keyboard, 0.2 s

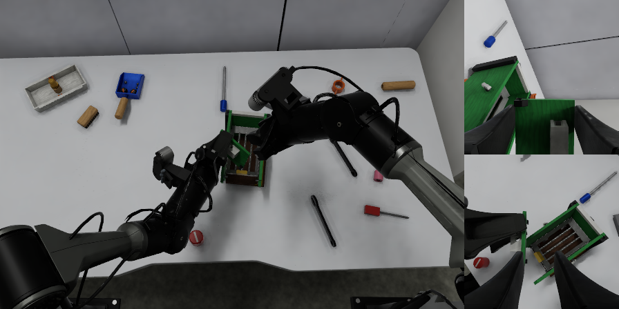R 46 617 314, -55 78 29, 63 16 76, 29. L -27 686 316, 43 21 88, 22 -97 12, 61. Camera 853, -1 92 40, 100 1 0

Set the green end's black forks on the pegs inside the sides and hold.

R> a5 r2 s4 k1 q1 x1 L> a5 r1 w2 i1 q1 x42
